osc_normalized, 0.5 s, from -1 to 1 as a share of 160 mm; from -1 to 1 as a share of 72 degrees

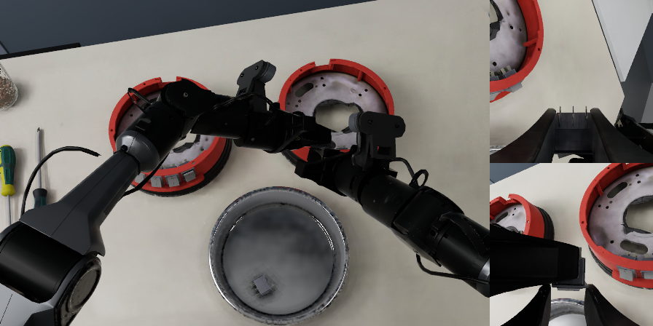R 327 -139 184, 71 35 -61, 2 -88 -48, 24. L 356 -136 196, 1 -88 -48, -37 -45 81, 26. Camera 14 -12 852, 43 -1 -90, -12 -99 -4

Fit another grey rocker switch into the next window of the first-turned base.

[0.001, -0.007, -0.006, 0.001, -0.001, -0.003, 1.00, 0.012, 0.033, 0.015, 0.000, 0.000, 0.000, 0.21]
